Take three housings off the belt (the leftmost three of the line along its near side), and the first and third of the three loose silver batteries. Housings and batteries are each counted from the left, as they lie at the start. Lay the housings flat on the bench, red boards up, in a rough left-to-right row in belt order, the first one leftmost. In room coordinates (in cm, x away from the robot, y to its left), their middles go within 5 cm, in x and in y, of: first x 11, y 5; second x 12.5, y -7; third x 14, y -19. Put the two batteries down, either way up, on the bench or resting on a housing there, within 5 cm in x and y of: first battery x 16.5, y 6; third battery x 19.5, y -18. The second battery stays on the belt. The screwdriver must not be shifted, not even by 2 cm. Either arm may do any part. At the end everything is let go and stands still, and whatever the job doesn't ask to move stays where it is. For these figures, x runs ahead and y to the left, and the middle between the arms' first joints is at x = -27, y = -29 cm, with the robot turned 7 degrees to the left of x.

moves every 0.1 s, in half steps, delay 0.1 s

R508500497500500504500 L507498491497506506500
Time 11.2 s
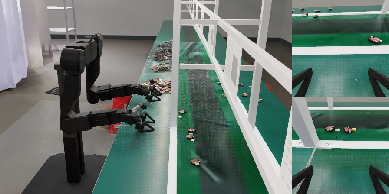C520 R515683636593535493492500400099e396681636 L530683752594534492490503401099e413681774

R517498492501500508500 L516498478493512511500
R537492486501498510500 L533490466498518514500
R554486480502498514500 L546486461506522519500
R563488471500498518489 L550488456510526521489
R567490469498498520489 L547490451508528521489
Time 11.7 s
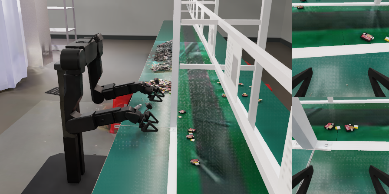C520 R522683636589546495494502400096e404681634 L535683744585548480478498403097e422680775

R571494466498498522482 L545498453510528521483
R573496468498498522489 L548498457512526521489
R573500466498498522482 L547502455513526523483
R571504470501496524488 L547502455512526521489
R571512470499498524493 L547508455514526521494
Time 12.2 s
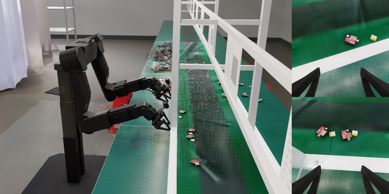C520 R540682629577564498497502400063e427676628 L547681730566566464453498412065e445675776

R571512470498498522500 L548512457517524522500
R542514481498498514500 L532512476512516515500
R528516483499500510500 L528514477509512511500
R521522486499500510500 L523520473509514511500
R527520487499500508500 L523526469509514513500
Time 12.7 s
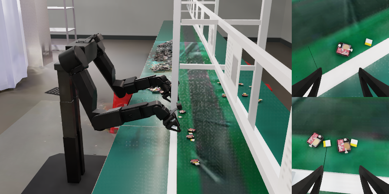C520 R550684626570572499498501400063e440670625 L554682723553576462442500419065e461668774

R527504487498500504500 L525508473507512509500
R515504488 L514506476503508508500
R509508489 L508514479503506506500
R507508491 L506516479502506504500
R509504491 L508514479502504504500
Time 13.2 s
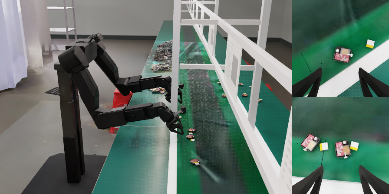C520 R554686626567574500498502400063e444668624 L559685720546580462437499422065e468663773

R509502493 L508510479
R509502491 L508510479502506502500
R507502493498500502500 L506512483504506502500
R507502493 L507510487504504502500
R505500493 L503506490
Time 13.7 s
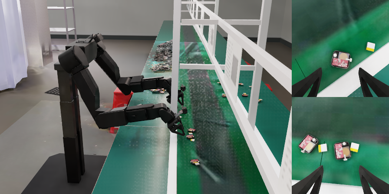C520 R555687625567574500498502400063e446667624 L561687717544581461435498424065e471662771

R503498494 L501504490
R501498494 L501500492
R503498494 L501500492
R504498496 L499500492
R501498494 L499500492
R502498496 L499500492
R503498494 L499500492
R504498496 L499500492
R502498496 L501500492
R502498496 L501500494
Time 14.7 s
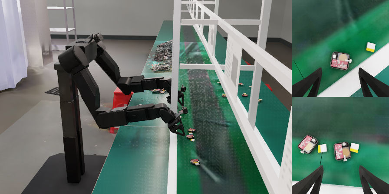C520 R555687625567574500498502400063e446667624 L561687716543582462435499424065e471661771

R504498496
R504498496
R502498496
R502498496
R502498496
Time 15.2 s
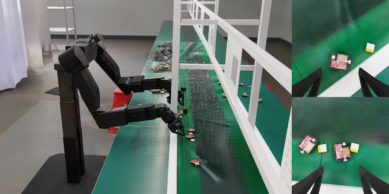C520 R555688625567574500498502400063e446667624 L561687716543582462434499425065e472661770

R502498496
R513506493 L506508495500500500507
R523516491 L513520489500500500507
R525522491 L512526485
R521526492 L511528487
R514522496 L507522493
R510518497 L506516497
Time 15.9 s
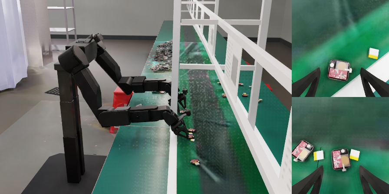C520 R560691624567574499498502400063e450665623 L564692713543582462434499425071e474660768

R508512499 L504512498
R508510501 L504510496
R508508501 L502508496
R508506503 L502508496
R508506503 L504508498
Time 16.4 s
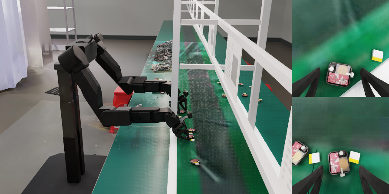C520 R562693623567574499497501400063e451664623 L565694712543582462434499425071e475659767

R508506503 L504508496
R504504504498498502460 L502504498500500502460
R502502504498498502460 L498504500500500502460
R502500502498500500460 L498504500500500500460
R502500502500500500464 L496504498500500500460
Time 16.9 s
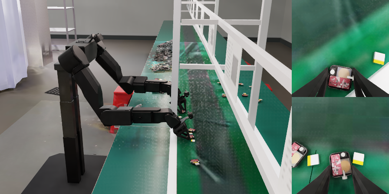C520 R563694623567574499498501400037e452663623 L566694712543582462434499425043e476658767

R502500504500500500464 L496506500500500502460
R502500502500500500464 L496504500500500502460
R500486504 L496490500
R501474506 L496474498
R483448508 L485448512
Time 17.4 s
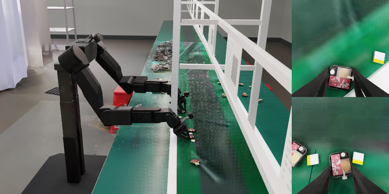C520 R562693623565576499498500400037e452663623 L565694712541584464434500425043e476658767

R468422505 L476422519496500496490
R478438504499500492490 L486436522493498493490
R492476497501502494490 L495478525495496494490
R495500492 L497508525
R495504492 L496510523
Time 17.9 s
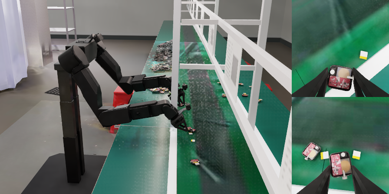C520 R559683626567575499499500400037e450664623 L562683712543582462433500426043e475659768

R495504492 L498506522
R495506492 L498506522
R495506492 L498506522
R495504492 L498506522
R495504492 L498504518
R495504492 L499498506
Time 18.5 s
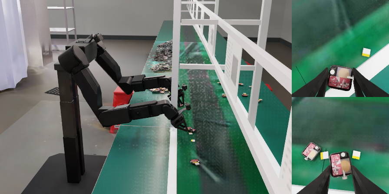C520 R559683626567574499499500400037e450664623 L562684714543582462434500425043e474660769

R495504492
R495504492
R495506494
R496506496
R498502496
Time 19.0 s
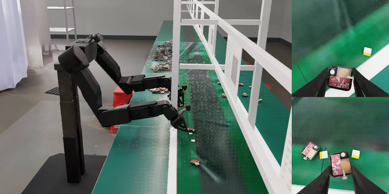C520 R559683625566575499499500400037e450665623 L562683714543582462434500425043e474660769

R498500496
hold
hold
hold
hold
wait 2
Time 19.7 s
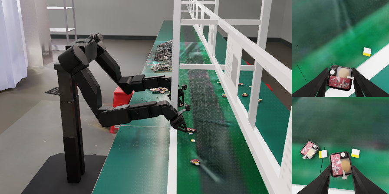C520 R558684625566575499498500400037e448665623 L562683714543582462434500425043e473660769

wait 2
R479498506500494498490 L495500509
R457498513500488498490 L490500517
R438500519498484500490 L483500532500498500490
R434496525498482498490 L481500546
R435488529498480496490 L481498550502496498490
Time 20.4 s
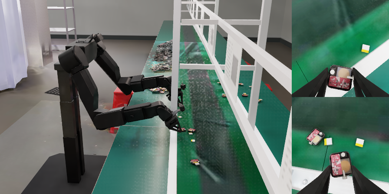C520 R548685628566575506508501400037e441669621 L559683718543581461435498424043e470662771

R460488518498488496490 L489498531
R464490522498486496490 L487496530
R456492537500480498490 L480496538502498498490
R440492545500476498490 L476498557502494498490
R461502528498484500490 L484502542
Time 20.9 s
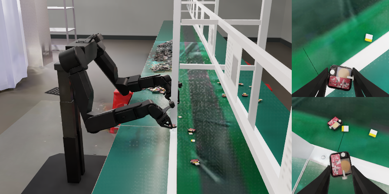C520 R535683636565574517524502403037e431672620 L554683726544581462436498423043e465664777

R470496535498484498490 L486498536e484496538
R467492552500478496490 L482494536e482496542
R455492569500472496490 L474502557508498497490
R454504573498472500490 L469508550
R464500574498472500490 L469502544502498500490
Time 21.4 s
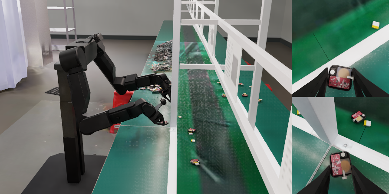C520 R525683647562573528540501408037e424674619 L548684735545581462438498422043e458665786

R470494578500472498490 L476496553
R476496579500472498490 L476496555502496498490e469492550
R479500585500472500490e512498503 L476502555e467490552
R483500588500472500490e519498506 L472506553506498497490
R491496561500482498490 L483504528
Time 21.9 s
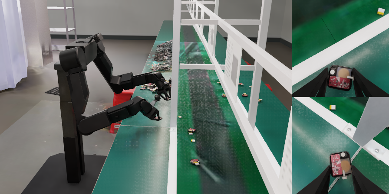C520 R519684664554574541560501420037e424674620 L542684747547581464440499420042e450665795

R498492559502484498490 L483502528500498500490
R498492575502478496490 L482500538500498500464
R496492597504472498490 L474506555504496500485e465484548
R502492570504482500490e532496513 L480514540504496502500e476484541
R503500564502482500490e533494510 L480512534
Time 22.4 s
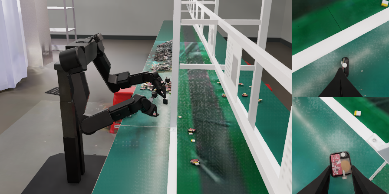C520 R516683678548573549571501430037e427674622 L537685756548581466443499418000e443664801

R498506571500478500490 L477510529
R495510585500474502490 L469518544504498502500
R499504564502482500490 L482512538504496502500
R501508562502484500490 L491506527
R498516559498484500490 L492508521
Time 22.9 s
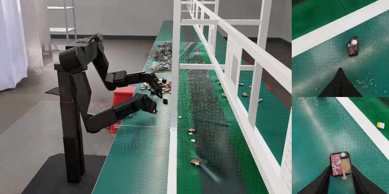C520 R515684689540573556581500441037e433673624 L533688761548580465443499418000e437663807

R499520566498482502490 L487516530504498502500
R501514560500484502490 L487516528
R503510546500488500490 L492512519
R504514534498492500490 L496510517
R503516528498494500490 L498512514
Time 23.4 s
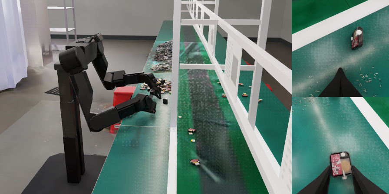C520 R513689699534573559586501450037e436673627 L530690764548581466444499417000e435662808

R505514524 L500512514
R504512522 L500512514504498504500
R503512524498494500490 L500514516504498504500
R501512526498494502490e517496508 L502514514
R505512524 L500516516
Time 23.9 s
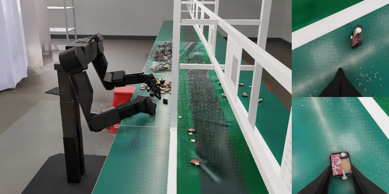C520 R513692701532574559587501451037e436673628 L530691764548580465443499418000e434662808

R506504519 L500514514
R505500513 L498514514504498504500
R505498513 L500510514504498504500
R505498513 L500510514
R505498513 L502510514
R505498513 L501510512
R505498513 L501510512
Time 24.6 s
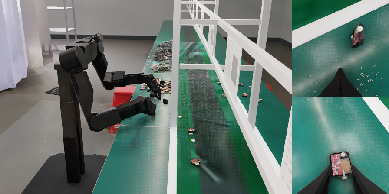C520 R513693701531574559588501452037e437673628 L530692764548581465443498418000e434662808

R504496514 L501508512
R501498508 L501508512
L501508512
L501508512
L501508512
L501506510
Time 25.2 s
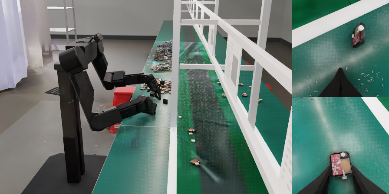C520 R514693703531574559588501452037e438673629 L530692765548581466444498417000e434662809

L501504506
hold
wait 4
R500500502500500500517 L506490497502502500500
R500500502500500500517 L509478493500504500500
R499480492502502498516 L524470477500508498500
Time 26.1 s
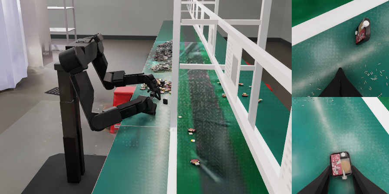C520 R514693703531575559588501453049e438673629 L529693767546583468444499417000e436662809

R500460482504504498500 L540458461498512496500
R501448458506512495500 L543466455498510496514
R507448435505520493500 L537482454496508498506
R505460421504522496500 L529496451496510502505
R499482414500524500500 L525500449496508502500
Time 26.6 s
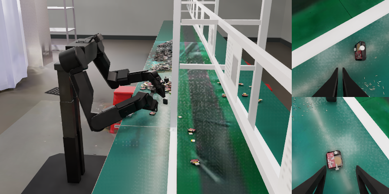C520 R516683695539572557583500444052e436673626 L538687761545582466438501421003e444660807

R501490415500526500500 L523498455
R501492417500526500500 L518500458
R503496413498526500500 L508500459
R502498411498528500500 L502498462
R503502415498526500500 L498496466
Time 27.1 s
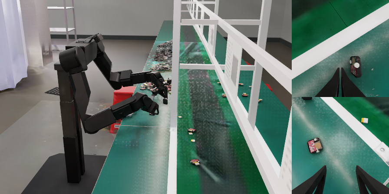C520 R518681677550572548568501427052e429673621 L541687756544583465438500422003e449661803

R503504417496526502500e470492465 L494494462
R507504413496528502500e474492465 L490494461e501504494
R505502417494524501500 L488492459496504496500e500502496
R509502419496526500496 L486492461496506498500
R511502418498528502500 L484492467
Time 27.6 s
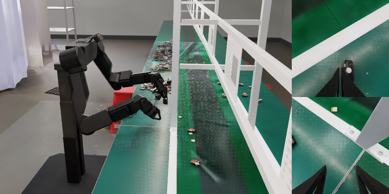C520 R522682661557574535551501414051e425672616 L540687752545582465438501421003e449661802

R512502422498526502500 L482496468
R518504422496528504500 L480496466
R523508419497530506500 L480494464
R522504429496526504500e508490483 L482492462
R535494434498526502500e523486485 L474490465496504498527
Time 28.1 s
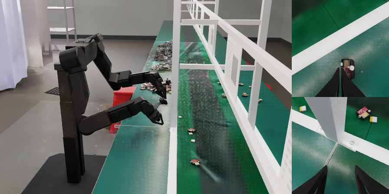C520 R527683646561576521530502405048e426672616 L538686751545582465438501421003e447662803

R540492427496528504500 L467484471496504498527
R535496436496524504500 L467484475496504498516e487498513
R542496443498524504500 L466484488496504498528e482492522
R548496444499528506500 L458486501500506498526
R551492450500526504500 L458490505498504498515
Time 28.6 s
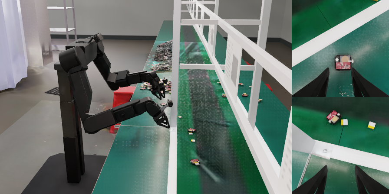C520 R537682631561579504508499400048e434669615 L531684749545582465438501422053e444662805

R554494462502522504500 L475496493496502498516
R556504458503526506500 L499496490498500498515
R558504456503526506500 L507500489498500498509e511492505
R554508464504522504500 L507502487e511492505
R547518467503518506500 L499506490
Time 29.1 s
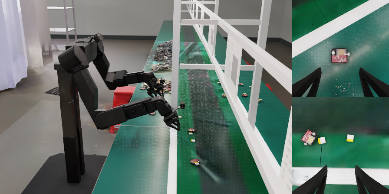C520 R551680622560580492489499401048e447664618 L528686749544582464438500422068e441661807

R537524472503514506500e538476502 L505500491
R532520476502512504500 L505498491
R522516481500510504500 L505498491
R517518488502506504500 L503498490
R514518496 L503496490
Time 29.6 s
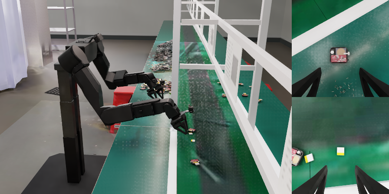C520 R559683617557581488479500402048e454659619 L528687749544582464438500422068e441661807

R510520497 L503496490
R510516497 L503496490
R510514499502502502500 L503496490e511492505
R510512499 L503496490e511492507
R508510501 L501494494
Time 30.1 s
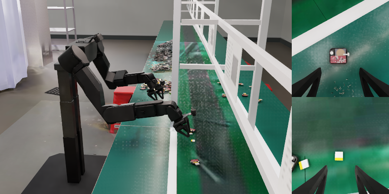C520 R562686615556582487478500403048e457658619 L528687749544582465438500422068e442661807

R504508500 L503492494
R500506500 L503492490
L503492490
L503492490
L501494490
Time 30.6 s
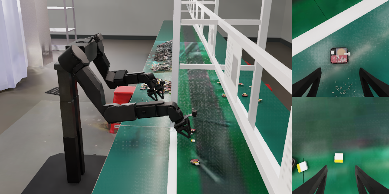C520 R562687615556582487477500403048e458657620 L529687749544582465438500422068e442660808

L501496494
L500498496
L500498496
L500498496
L500498496
L500498496
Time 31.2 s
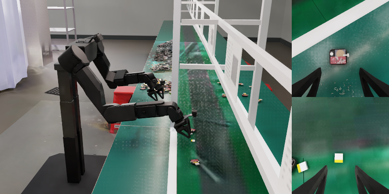C520 R562687615556582487477500403048e458657620 L529686748544582464437500422068e443660808

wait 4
R506512503500502500495 L511508493
R515524504500502500495 L521518486
R517532504 L525526485
R516526498498504502500 L520530482
R511518495 L512526483
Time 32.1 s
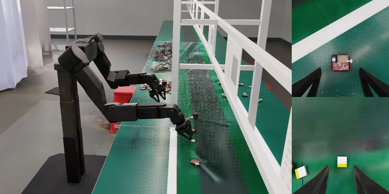C520 R565692616556582487476501403043e460656621 L533689746545582464437500422068e445660807

R510514499 L509520487
R508512497 L507514489
R508508495 L505514489
R508506497 L505512489
R508508497 L503514490
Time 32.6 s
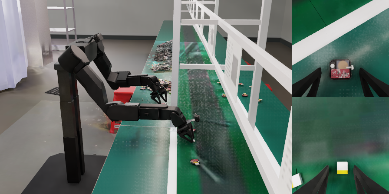C520 R567694616556582486475501403043e462655622 L534692746545582464438499422068e447660805

R506510497 L505512487
R502514498 L503512488
R498512498498498504460 L503508492500502500460
R496512498498498504460 L501506492500502500460
R496510498498500504471 L501504494500500500460
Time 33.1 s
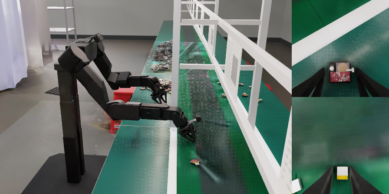C520 R569694615557581486476501403023e463654622 L535693745544582464437499422047e447661804

R496510498498500504484 L499506494500500500461
R496512496498500504484 L499506494500500500461
R494512497498500504484 L499506494500500500461
R494492497 L499498494
R496472496 L497492494
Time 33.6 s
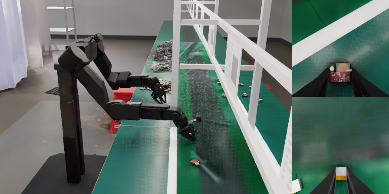C520 R568694616555582487476501403017e463653622 L535693745544582463437500422040e448661804

R500470496 L499490494
R497464494 L500486496
R487468493 L500484498
R487470493 L500480498
R485480494 L500484498
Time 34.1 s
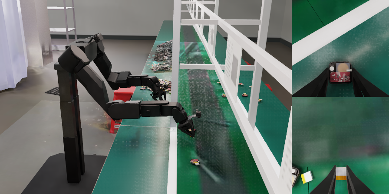C520 R567688618555583488477502403017e463654622 L534692744543583464437499423040e448661804

R487484487 L502484502
R488482485 L502484504
R488482483 L503482506
R486484481 L503482508
R486486479496502498490 L505482510
